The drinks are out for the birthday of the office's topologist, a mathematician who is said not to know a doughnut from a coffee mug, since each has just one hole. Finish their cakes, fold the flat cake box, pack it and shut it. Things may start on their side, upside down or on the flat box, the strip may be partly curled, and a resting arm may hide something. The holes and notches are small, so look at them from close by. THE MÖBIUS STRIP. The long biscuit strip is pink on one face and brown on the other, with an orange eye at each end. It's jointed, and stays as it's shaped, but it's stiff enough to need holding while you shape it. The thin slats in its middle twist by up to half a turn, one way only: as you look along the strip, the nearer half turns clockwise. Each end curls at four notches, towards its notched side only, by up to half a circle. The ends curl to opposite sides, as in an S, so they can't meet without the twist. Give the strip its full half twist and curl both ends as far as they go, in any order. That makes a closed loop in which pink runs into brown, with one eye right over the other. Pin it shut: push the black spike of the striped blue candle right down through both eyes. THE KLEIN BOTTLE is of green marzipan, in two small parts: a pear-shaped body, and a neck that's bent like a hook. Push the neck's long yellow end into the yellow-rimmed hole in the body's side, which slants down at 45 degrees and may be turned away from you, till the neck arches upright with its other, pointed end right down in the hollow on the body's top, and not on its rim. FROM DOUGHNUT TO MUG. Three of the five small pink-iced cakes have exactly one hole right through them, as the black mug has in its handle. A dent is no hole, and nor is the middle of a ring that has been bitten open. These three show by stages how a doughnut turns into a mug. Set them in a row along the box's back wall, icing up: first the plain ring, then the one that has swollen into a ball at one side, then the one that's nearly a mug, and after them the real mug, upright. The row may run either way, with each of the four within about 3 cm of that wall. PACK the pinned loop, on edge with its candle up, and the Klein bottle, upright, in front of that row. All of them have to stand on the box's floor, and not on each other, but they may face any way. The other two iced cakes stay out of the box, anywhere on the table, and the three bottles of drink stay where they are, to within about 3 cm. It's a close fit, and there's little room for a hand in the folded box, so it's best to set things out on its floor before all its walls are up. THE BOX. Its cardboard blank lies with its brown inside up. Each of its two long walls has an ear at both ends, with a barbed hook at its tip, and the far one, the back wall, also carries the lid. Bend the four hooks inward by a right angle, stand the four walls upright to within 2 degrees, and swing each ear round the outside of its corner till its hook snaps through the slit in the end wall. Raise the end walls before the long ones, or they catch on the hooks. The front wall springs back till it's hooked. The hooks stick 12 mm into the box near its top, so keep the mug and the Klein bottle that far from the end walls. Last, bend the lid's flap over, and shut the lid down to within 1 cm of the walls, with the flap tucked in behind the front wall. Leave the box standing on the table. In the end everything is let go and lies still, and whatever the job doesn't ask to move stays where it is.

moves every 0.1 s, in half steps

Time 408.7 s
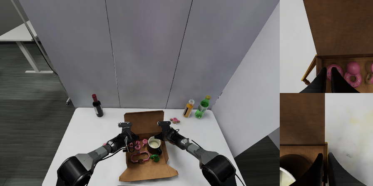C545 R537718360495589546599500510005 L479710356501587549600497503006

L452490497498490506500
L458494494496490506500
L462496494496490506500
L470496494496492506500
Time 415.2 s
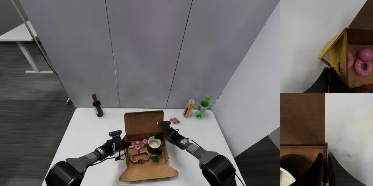C545 R537718360495589546599500511005 L472721348517587546597477508000

L474504507494492504500
L476502499494494504500
L478500493494494504500
L477490489494494506500
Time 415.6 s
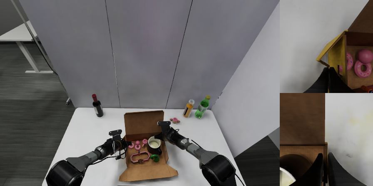C545 R537718360495589546599500511005 L472721349517587546597477508000

L477482487494492506500
L475468489496492506500
L479458489496492506500
L482454499497492512500
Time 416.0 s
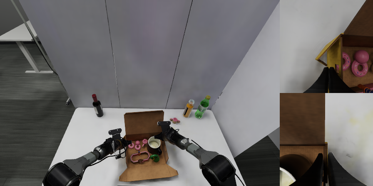C545 R537718360495589546599500511005 L472717349516587546597478508000

L482456505495494518500
L483466513497492526500
L479478515498492528500
L477490515498492528500
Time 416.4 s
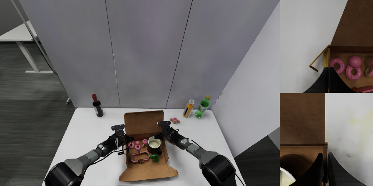C545 R537718360495589546599500511005 L474710352509587548599485508000

L473498512495492526500
L472500510495492524500
L470500510495490524500
L470498510497490524500
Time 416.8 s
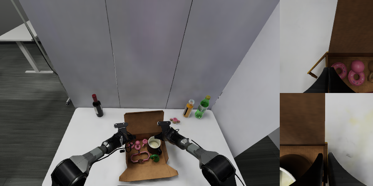C545 R537718360495589546599500511005 L475710355502588548600494507000

L470496510497490524500
L470498506497490520500
L468500502497490514500
L466500498497490512500
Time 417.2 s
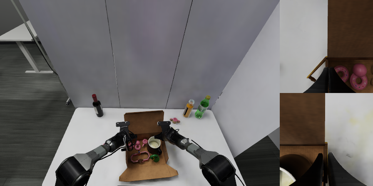C545 R537718360495589546599500511005 L476710356497588548600499508000

L468500496497492510500
L468500496497492510500
L468500496497492510500
L468500496497492510500
L468500496497492510500
L468500496497492510500
L468500496497492510500
L472500498498492508500
L480500499498494504500
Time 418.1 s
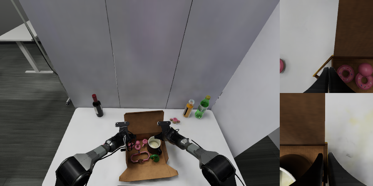C545 R537718360495589546599500511005 L473710356493588547600503509000

L488498501
L492500498
L492498498
L492498500
L492498500
L492498500
L494498498
L494498498
L494498498
L496498498
L496498498
L496498498
L496498498
L496498498
L496500498
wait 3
L498500498500498500540
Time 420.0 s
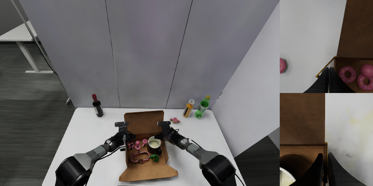C545 R537718360495589546599500511005 L472710356492588547599503510005

L498498498500500500540
L498498498500500500540
L500498500500500500540
L500500500500500500539
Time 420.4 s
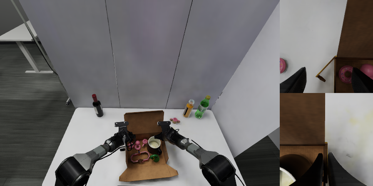C545 R537718360495589546599500511005 L472710356492588547599503510068

L500500500500500500523
L500500500500500500507
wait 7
L502508502502500498500
L506516506
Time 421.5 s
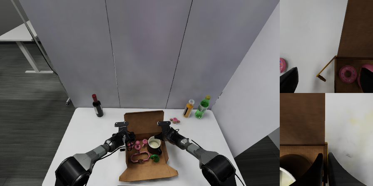C545 R537718360495589546599500511005 L472710355492588547599503510083

L506526508502502496500
L511530511504504496500
L509528510
L506528508
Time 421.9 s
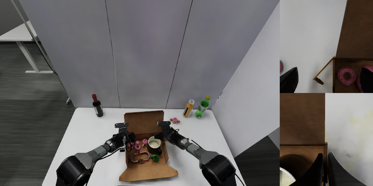C545 R537718360495589546599500511005 L473713356494588548600501510083

L506526508
L506528508
L506524506
L504524506
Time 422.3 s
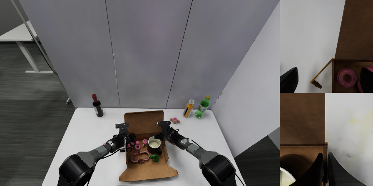C545 R537718360495589546599500511005 L473716357494588548600501510083

L504524506
L504524506
L504518504
L504514504
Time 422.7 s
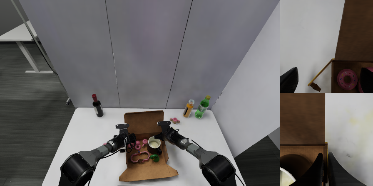C545 R537718360495589546599500511005 L473717357494588548600501510083

L504510504
L502510502
L504510502
L504510504
L502510504
L504510504
L504510502
L504510502
L504510502
L504510502
L504510502
L502508502
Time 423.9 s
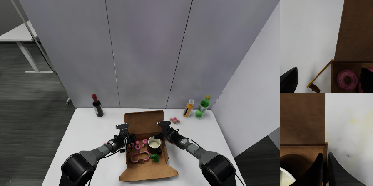C545 R537718360495589546599500511005 L474718357494587548600501509083

L502504502
hold
hold
hold
L504500498500502498460
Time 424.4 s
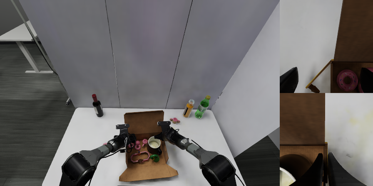C545 R537718360495589546599500511005 L474719357495588548600501509076

L506500498500502498460
L508500496500502498460
L510498495500502498460
L512496497502504498463
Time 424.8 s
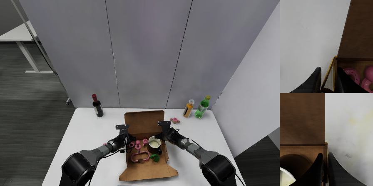C545 R538718360495589546600500510005 L474719357495588548600501508012

L512496499502502498480
hold
hold
L496496500
L496496500
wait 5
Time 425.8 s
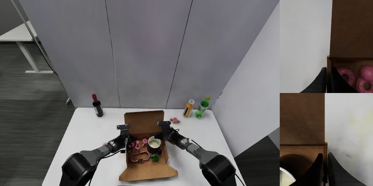C545 R537718360495589546599500510005 L475719357496587548600500508005

R500500498500500500530 L498498500
R500500498500500500530 L498498498
R502482494500500498521
R503470486
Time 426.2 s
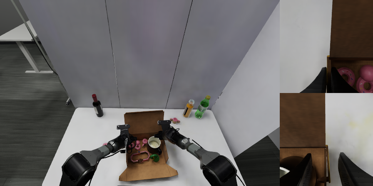C545 R537714361495588548600501510033 L475719357496588548600500508005

R501456474498494496500
R498452464496488494500
R489466449497478488500
R483480439499468484500
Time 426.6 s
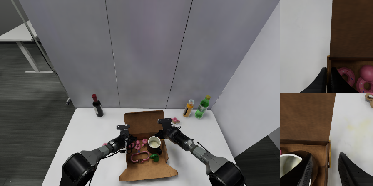C545 R535704357492586550599499517034 L475719357496587548600500508005

R478500429501460480500
R480514423501454478500
R482520423503452476500
R480520425505450478500
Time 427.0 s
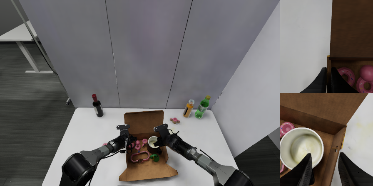C545 R531703346488585551591489540034 L475719357496587548600500508005

R482522425505450478500
R484524425507450478500
R488526425507450478500
R492528424507450478500
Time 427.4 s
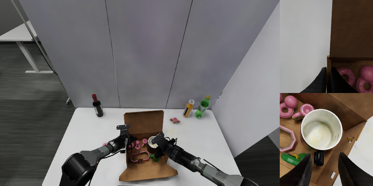C545 R528703335483584551575478562034 L475719357496587548600500509005

R494530424507450478500
R498534424507450476500
R500536426505450476500
R504538426505450476500
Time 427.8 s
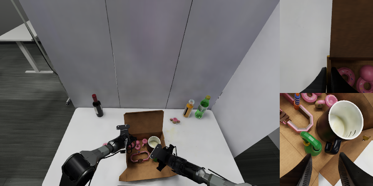C545 R526706324478584550553467578034 L475719357496587548600500509005

R508542425505450478500
R510544423507450478500
R514548425507450476500
R516548429505454476500
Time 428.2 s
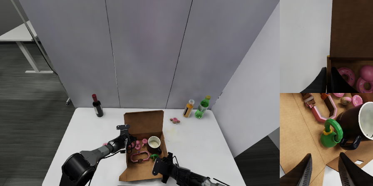C545 R527710312473584548527459587034 L475719357496587548600500509005

R515540449503466482500
R517538455501472484500
R518536459501474484500
R520536459499474484500
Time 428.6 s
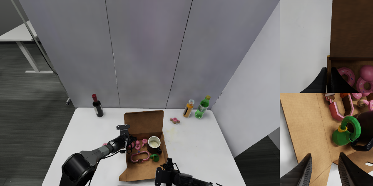C545 R528714306471584545510456589034 L475719357496587548600500509005

R520534465499478486500
R518530469499482488500
R517530473497486488500
R517528475499486488500
